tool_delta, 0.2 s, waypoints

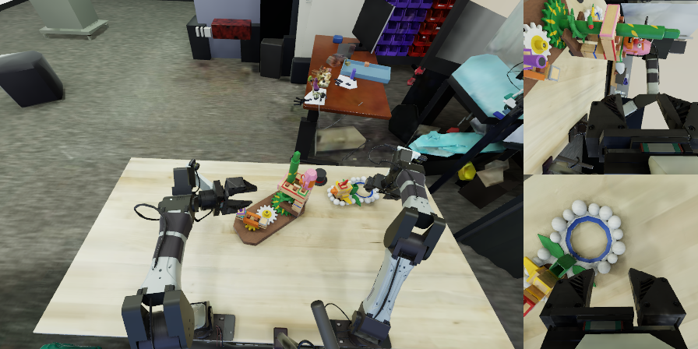R 527 793 542, 15 94 32, 88 2 -47, 57. L -27 582 389, 91 25 32, 24 -97 8, 57. Camera 865, 2 78 63, 100 -2 0

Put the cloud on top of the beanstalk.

R510513513498502500499 L500500500500500500501
